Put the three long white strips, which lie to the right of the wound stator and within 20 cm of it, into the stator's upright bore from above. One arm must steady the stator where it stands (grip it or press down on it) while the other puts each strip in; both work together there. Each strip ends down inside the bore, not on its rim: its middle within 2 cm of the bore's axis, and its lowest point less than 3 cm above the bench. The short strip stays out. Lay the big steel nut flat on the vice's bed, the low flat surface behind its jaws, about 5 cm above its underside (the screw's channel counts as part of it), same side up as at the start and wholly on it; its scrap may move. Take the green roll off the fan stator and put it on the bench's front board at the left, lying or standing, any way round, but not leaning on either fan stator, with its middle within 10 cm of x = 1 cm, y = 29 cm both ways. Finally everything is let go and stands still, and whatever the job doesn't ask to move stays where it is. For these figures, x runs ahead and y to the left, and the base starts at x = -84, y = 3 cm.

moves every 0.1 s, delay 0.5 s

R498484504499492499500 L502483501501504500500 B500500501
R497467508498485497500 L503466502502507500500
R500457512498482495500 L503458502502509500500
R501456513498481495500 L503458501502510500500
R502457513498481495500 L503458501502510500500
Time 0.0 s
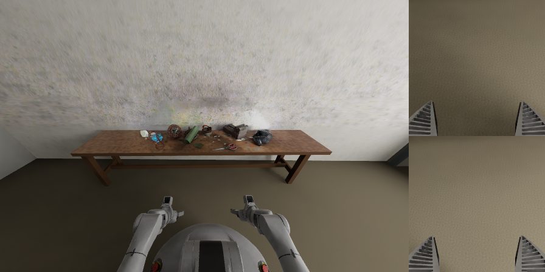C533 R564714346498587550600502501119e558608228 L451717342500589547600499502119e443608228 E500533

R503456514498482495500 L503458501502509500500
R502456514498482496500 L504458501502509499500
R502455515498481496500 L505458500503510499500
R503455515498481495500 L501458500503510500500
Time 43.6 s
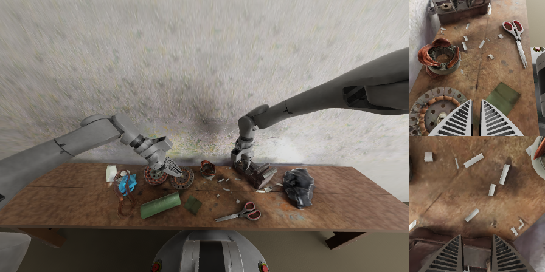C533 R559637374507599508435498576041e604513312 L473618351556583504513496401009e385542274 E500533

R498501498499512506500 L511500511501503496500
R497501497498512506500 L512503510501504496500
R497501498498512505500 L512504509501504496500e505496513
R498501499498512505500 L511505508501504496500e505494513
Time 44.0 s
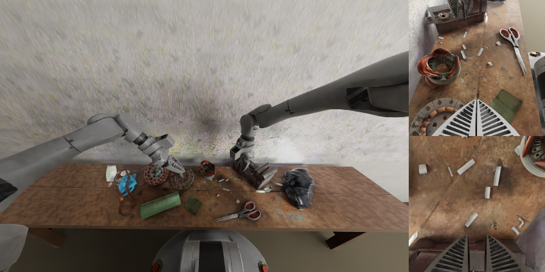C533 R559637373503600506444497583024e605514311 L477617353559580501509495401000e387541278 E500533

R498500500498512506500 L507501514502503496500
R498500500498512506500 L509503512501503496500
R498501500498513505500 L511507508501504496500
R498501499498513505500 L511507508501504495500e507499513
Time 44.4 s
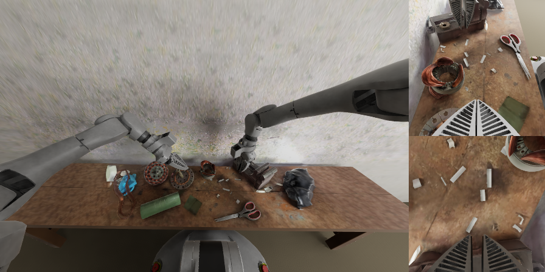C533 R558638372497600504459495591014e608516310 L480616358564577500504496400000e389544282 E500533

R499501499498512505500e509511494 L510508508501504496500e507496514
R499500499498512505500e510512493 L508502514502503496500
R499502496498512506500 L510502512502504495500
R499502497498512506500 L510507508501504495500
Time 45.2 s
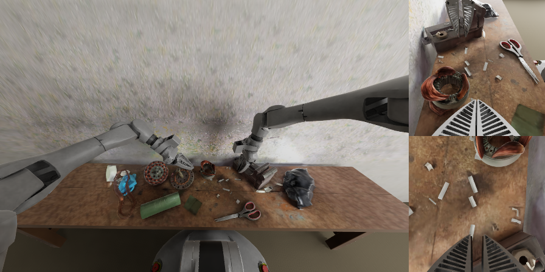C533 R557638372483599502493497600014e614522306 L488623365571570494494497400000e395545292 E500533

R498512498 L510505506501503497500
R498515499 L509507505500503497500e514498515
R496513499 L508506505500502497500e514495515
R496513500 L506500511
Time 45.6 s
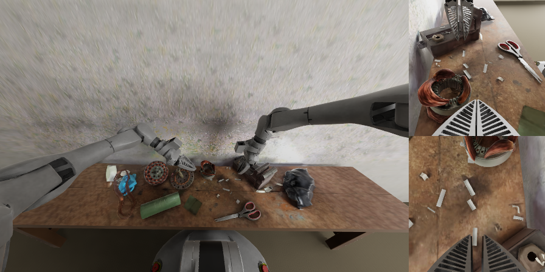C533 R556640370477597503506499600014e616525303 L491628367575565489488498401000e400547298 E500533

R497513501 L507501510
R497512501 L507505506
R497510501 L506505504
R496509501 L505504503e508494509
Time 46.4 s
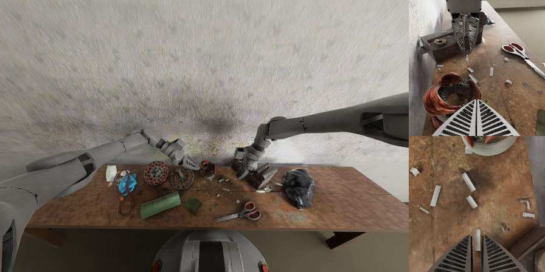C533 R556650369477597502510500600014e616530304 L496632372578561487484499401000e409548307 E500533

R497501502 L505503503
R497501502 L504504502
R497501502 L503504501e508495507
R497500502 L503504501e508493507
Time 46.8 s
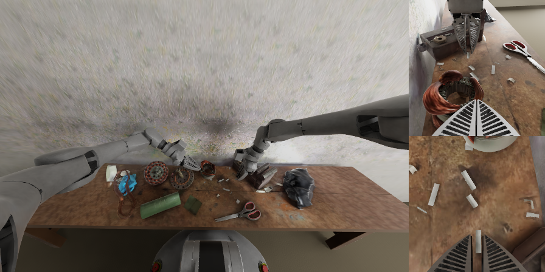C533 R556653369477597502510500600014e615531304 L497635373578562487484499401000e412546309 E500533

R497500502 L503496508
R497500502 L504497506
R497500502 L503501502
R497500502 L503501501
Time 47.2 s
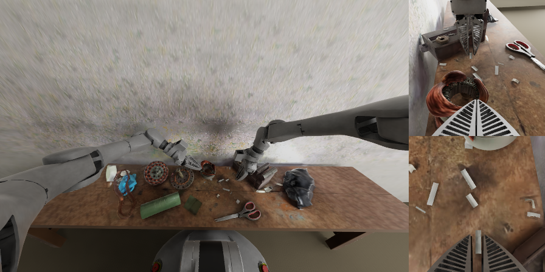C533 R556654369477597502510500600014e615532304 L498637374578562487484499401000e414547311 E500533

R497500502 L503501501
R497500502 L503502500e507496505
R497499502 L503502500e507495506
R498500501 L503497506
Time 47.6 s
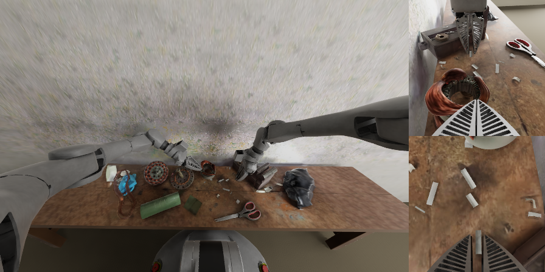C533 R556654369477597502510500600014e615532304 L499638375578562487484499401000e417546313 E500533

R498500501 L504497505
R498500501 L503500502
R499501501 L503500501
L503501501
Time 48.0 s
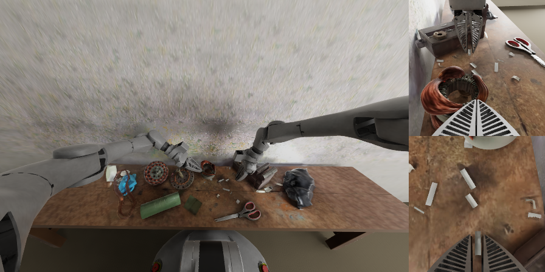C533 R556654369476597502510500600014e615533304 L499640374577562486484498401000e418546314 E500533

L503501501
R500501500 L503502500e508497505
L502501500e507496505
L502495505
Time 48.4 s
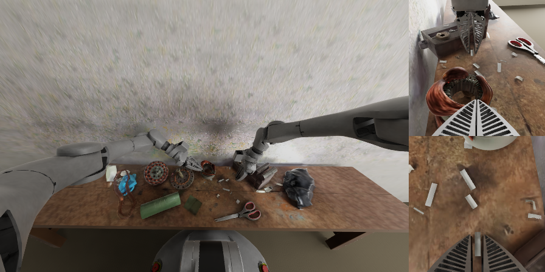C533 R556655369476597502510500600014e615533304 L499639376578562487484499401000e420545315 E500533

L503495504
L502498501
L502498500
hold
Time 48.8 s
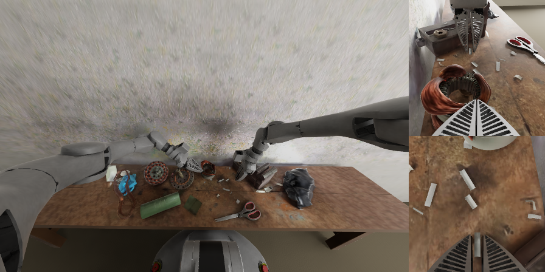C533 R556655369476597503510500600014e615533304 L500641375577562486484498401000e422545316 E500533

hold
hold
hold
L499501501
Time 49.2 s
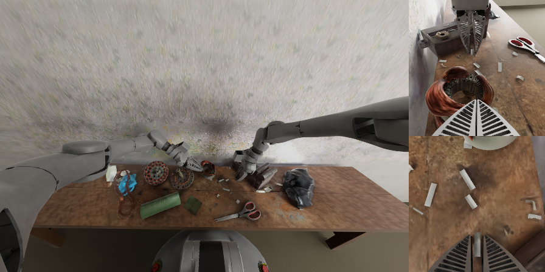C533 R556655369476597503510500600014e615533304 L500640376578562487484499401000e422544316 E500533

L498501501
L498502500
L499502499
L499502499
hold
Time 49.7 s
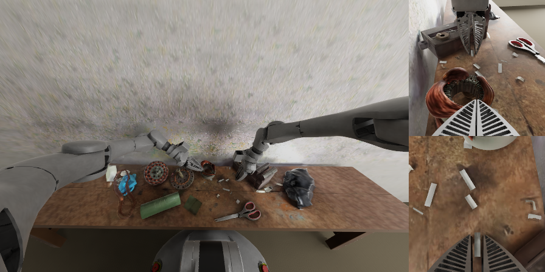C533 R556655369476597503510500600014e615533304 L500640376578561487484500401000e422544316 E500533

L499501500
L500501500e507498504
L501502500e507498504
L501500502
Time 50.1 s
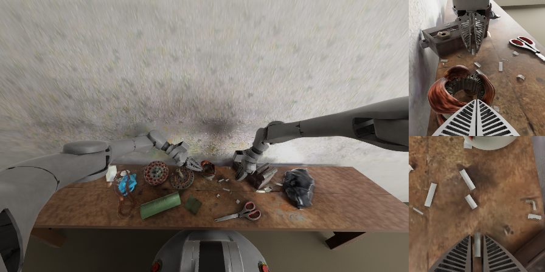C533 R556655369476597503510500600014e615533304 L499640377578562487484500401000e423545316 E500533

L501500502
L501502500
L501503499
L501504499
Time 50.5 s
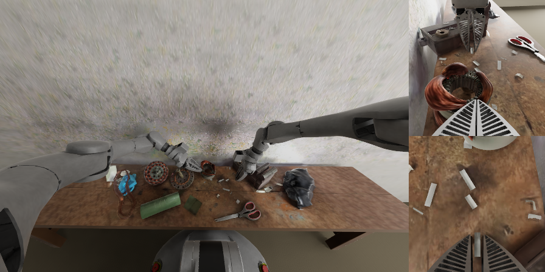C533 R556655369476597503510500600014e615533304 L499641376578561487484499401000e424545317 E500533

L501504499
L501504499
L500500500
hold
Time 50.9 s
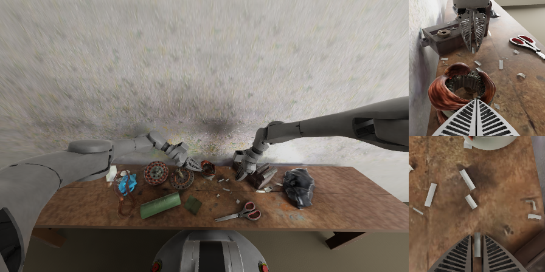C533 R556655369476597503510500600014e615533304 L499641377578561487484500401000e425545317 E500533

hold
hold
L500502500
L500503500
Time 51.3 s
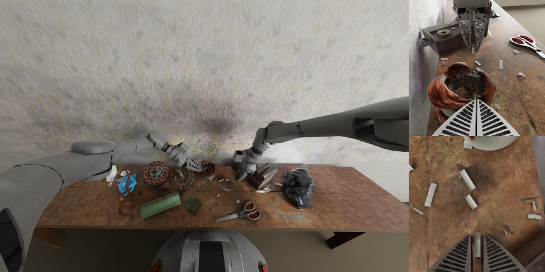C533 R556655369476597503510500600014e615533304 L499642377578561487484500401000e426545318 E500533

L500503500
L500503499
L500503499
L500503499
L500503499
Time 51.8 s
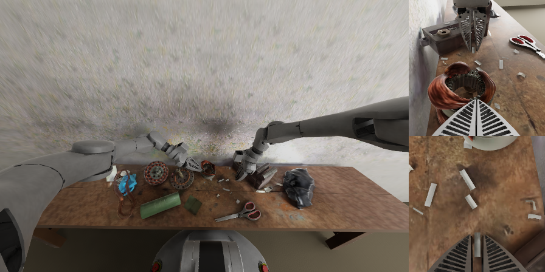C533 R556655369476597503510500600014e615533304 L499642377578561487484500401000e427545318 E500533

L500503499
L500503499
L500503499
L500503499
L500503499
R500501500500500500495 L500503499
R500501500500500500495 L500503499
R500500500500500500495 L500503499
R500500499500500500495 L500503499
R500500499500500500495 L500503499
L500503499
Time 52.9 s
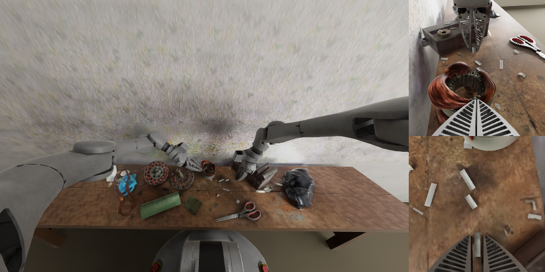C533 R556655369476597503510500600014e615533304 L499642377578561487484500401000e427546318 E500533

L500503499
L500503499
R500500500500500500509 L500503499
R500500500 L500503499
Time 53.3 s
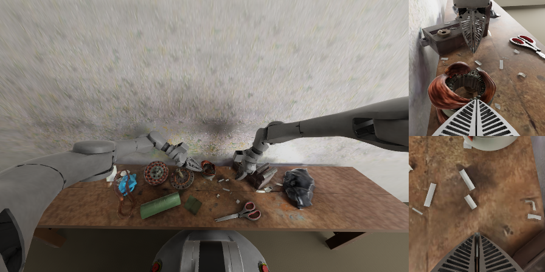C533 R555655370476597503509499600003e615533304 L499642377578561487484500401000e427546318 E500533

L500503499
L500503499
R497488501 L500503499
R494476501 L500503499
R483471503503497497500 L500503499
R473472506505494494500 L500503499
R463471507506492492500 L500503499
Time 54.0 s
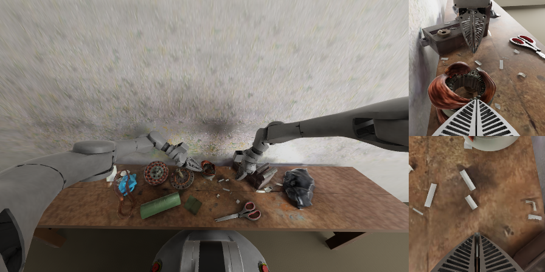C533 R555655369476597503509499600003e615533304 L499642377578561487484500401000e427546318 E500533

R459471507506492492500 L500503499
R457471507506492492500e469487521 L500503499
R458471507506492492500e466489520 L500503499
R476485501503495495500 L500503499
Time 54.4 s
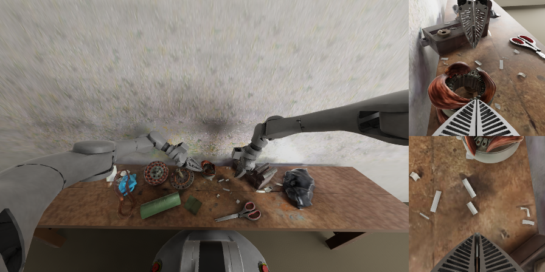C533 R554649370478597504508498600003e615529305 L499642377578561487484500401000e427546318 E500533

R491496498501498498500 L500503499
L500503499
R498499500 L499503499
R498499500 L499503499
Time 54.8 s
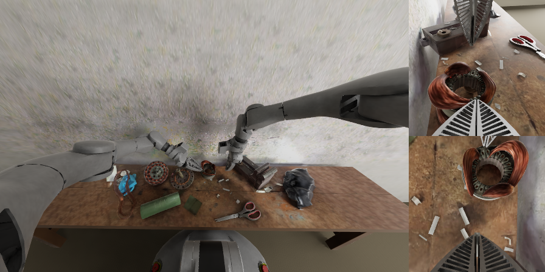C533 R537636373489599511496488599003e603522313 L499642377578561487484500401000e427546318 E500533

R498499500 L500503499
R498499500 L500503499
L499503499
L499503499
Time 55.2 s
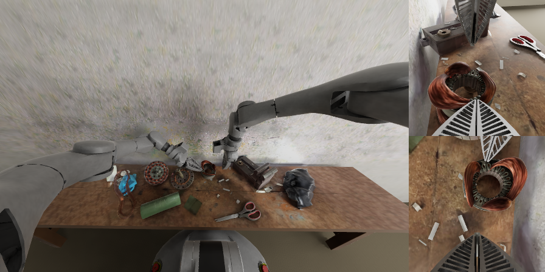C533 R533634373492599513493487599003e599521316 L499642377578561487484500401000e427546318 E500533

L500503499
L500503499
R494501501 L499503499
R488501502 L499503499
R486502503 L500503499
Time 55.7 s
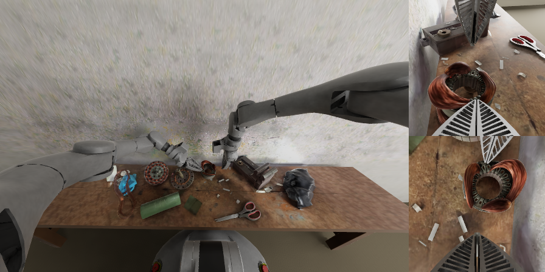C533 R532634373492599513493487599003e599521316 L499642377578561487484500401000e427546318 E500533

R490503501 L500503499
R490503500 L499503499
R488503500 L499503499
R486504500 L499503499
R490504500 L500503499
R490504500 L500503499
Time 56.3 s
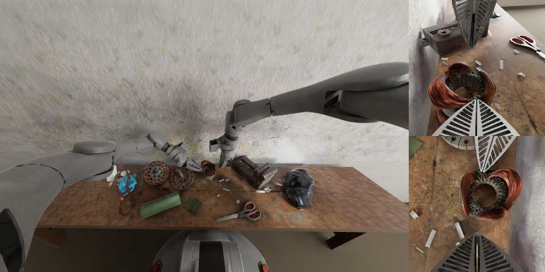C533 R528633375492599513493486599003e595521317 L499642377578561487484500401000e427546318 E500533

R488503501 L499503499
R486503500 L499503499
R490504499 L500503499
R490505499 L500503499
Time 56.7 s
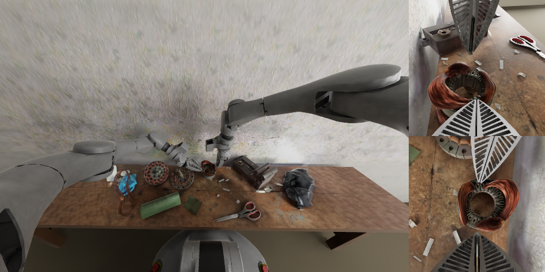C533 R523633375492599513493486599003e591522319 L499642377578561487484500401000e427546318 E500533

R488506500 L499503499
R486506500 L499503499
R490505499 L500503499
R492508499 L500503499
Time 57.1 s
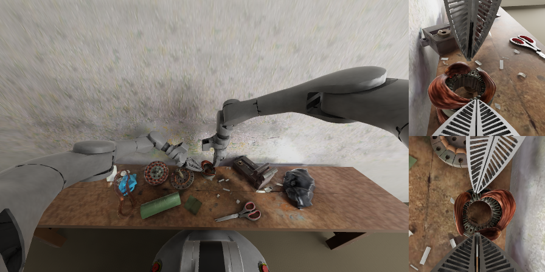C533 R519633377492599514493486599003e587523320 L499642377578561487484500401000e427546318 E500533

R492511499 L499503499
R491512500 L499503499
R492510500 L500503499
R494511500e495513500 L500503499
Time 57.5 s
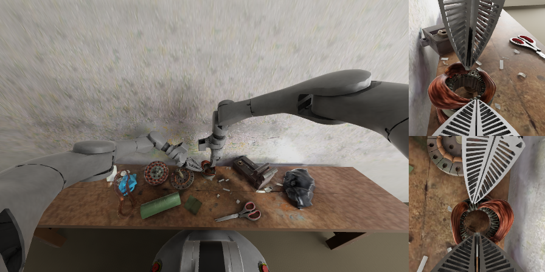C533 R514634378492599514493486599003e583525322 L499642377578561487484500401000e427546318 E500533

R496511501e497513500 L499503499
R500514498 L499503499
R500512499 L500503499
R500510500 L500503499
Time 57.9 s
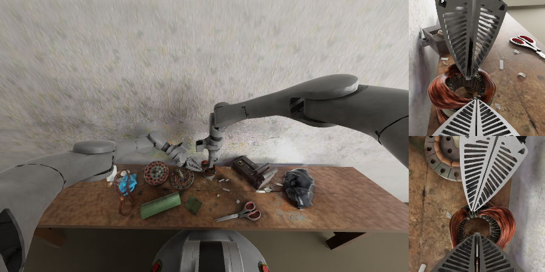C533 R511637378492599513493486599003e579527322 L499642377578561487484500401000e427546318 E500533

R500509501 L499503499
R500508500 L499503499
R501508500 L500503499
R501508500 L500503499
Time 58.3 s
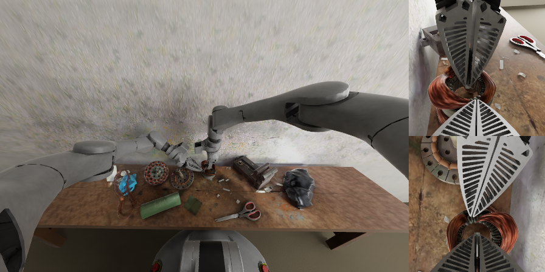C533 R509640378492599513493486599003e578530322 L499642377578561487484500401000e427546318 E500533

R501508500 L499503499
R502509500 L499503499
R502508500 L500503499
R502508500 L500503499
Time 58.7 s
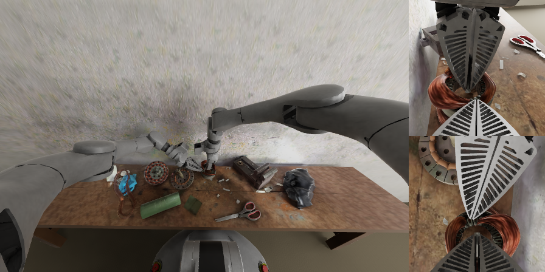C533 R509642379492599513493486599003e577532322 L499642377578561487484500401000e427546318 E500533

R502507500 L499503499
R503507500 L499503499
R503507500 L500503499
R502507500 L500503499
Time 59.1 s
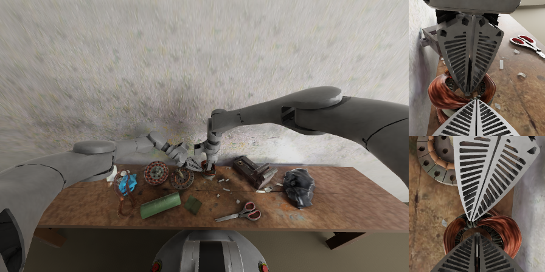C533 R508643379491599513493486599003e576533322 L499642377578561487484500401000e427546318 E500533

R502507500 L499503499
R502507499 L499503499
R503507499 L500503499
R503508500 L499503499
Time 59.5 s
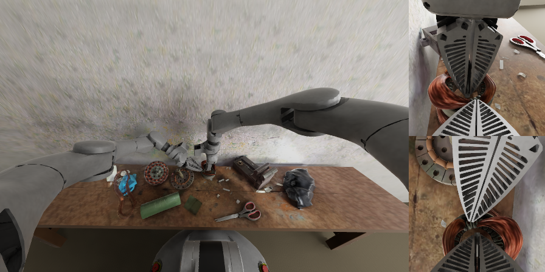C533 R508644379491599513493486599003e576534322 L499642377578561487484500401000e427546318 E500533

R503508500 L499503499
R502507500 L500503499
R502506499 L500503499
R502505499 L499503499
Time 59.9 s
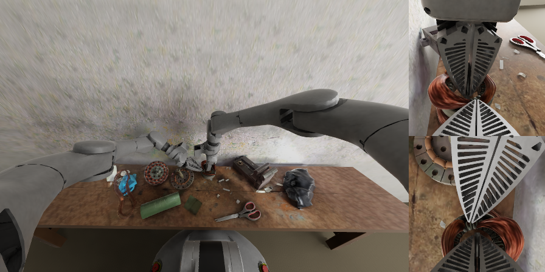C533 R508645379491599513493486599003e576534322 L499642377578561487484500401000e427546318 E500533

R503504499 L499503499
R503504499 L500503499
R503504499 L500503499
R502503499 L499503499
